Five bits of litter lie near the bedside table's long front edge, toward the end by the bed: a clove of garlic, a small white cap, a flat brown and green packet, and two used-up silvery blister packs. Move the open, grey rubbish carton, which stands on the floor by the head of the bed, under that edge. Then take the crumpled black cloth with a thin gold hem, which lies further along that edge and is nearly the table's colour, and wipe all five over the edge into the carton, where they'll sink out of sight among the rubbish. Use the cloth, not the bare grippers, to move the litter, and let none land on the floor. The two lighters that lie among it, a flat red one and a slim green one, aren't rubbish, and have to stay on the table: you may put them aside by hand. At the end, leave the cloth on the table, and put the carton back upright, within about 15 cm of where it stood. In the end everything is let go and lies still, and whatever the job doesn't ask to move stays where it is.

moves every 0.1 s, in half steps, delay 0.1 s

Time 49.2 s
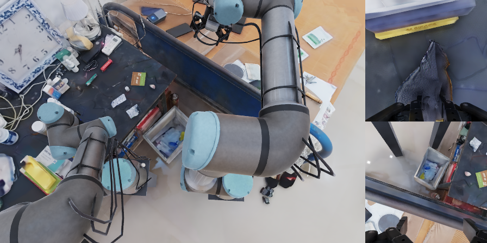C573 R526677390487599497405488530088 L390746310500600500432500573028

L507500545500566500490
L509500558500584500490
L512500565500598500490
L513498572500606500490
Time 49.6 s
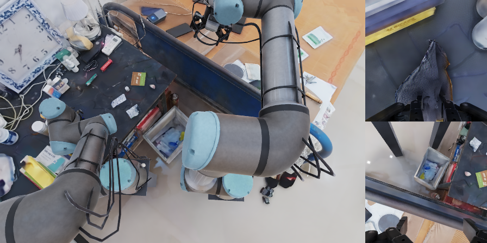C573 R526677390487599497405488530088 L391746315500600500455500589025

L514500573500610500476
L513498574500612500480
L511498575500612500486
L511498575500612500486
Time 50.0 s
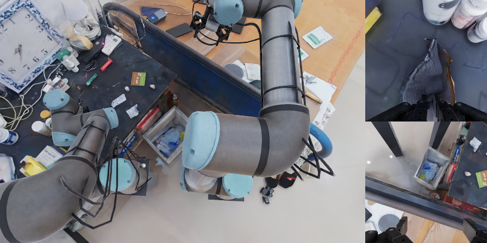C573 R526677390487599497405488530088 L393746323500600500499500600013

L511500575500612500487
L511500575500612500490
L510500574500612500490
L510500574500612500490
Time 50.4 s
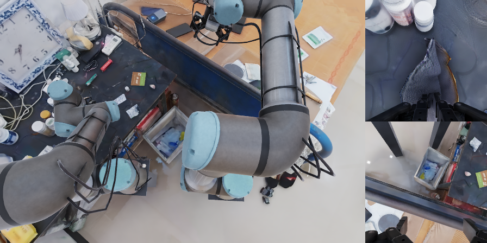C573 R526677390487599497405488530088 L394746332500600500545501589013

L509500572500612500490
L507500573500612500490
L507500573500612500490
L507500573500612500490
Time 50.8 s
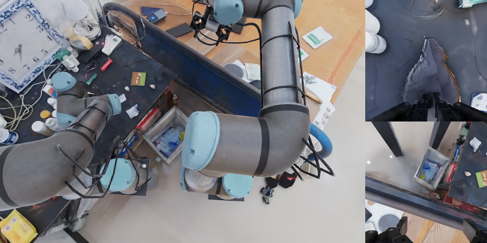C573 R526677390487599497405488530088 L395746340500600500580501559012

L506500571500614500490
L506500571500614500490
L504500572500614500490
L504500568500608500490
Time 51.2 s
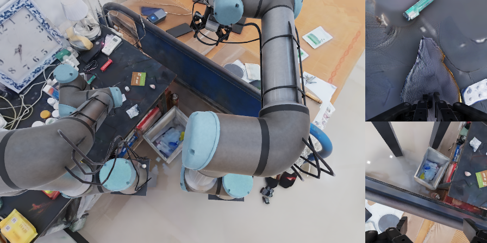C573 R526677390487599497405488530088 L396746348500600500599501516011

L503500566500604500490
L503500555499586498490
L501500544499568498490
L502500529499546498490
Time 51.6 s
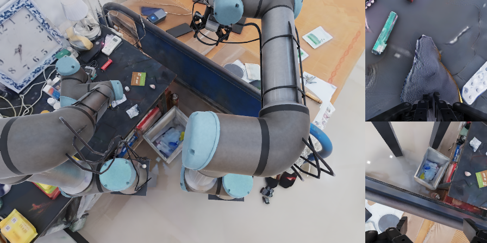C573 R526677390487599497405488530088 L396746356500600500597500475011

L500500519500528500490
L500500512500516500490
L500500507500508500490
L500500504
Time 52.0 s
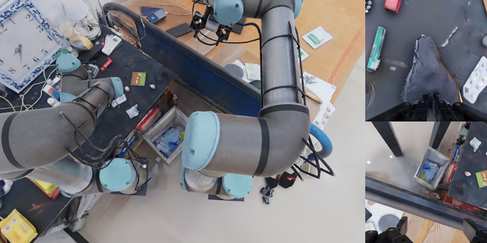C573 R526677390487599497405488530088 L396746358500600500593500464011

hold
hold
hold
hold
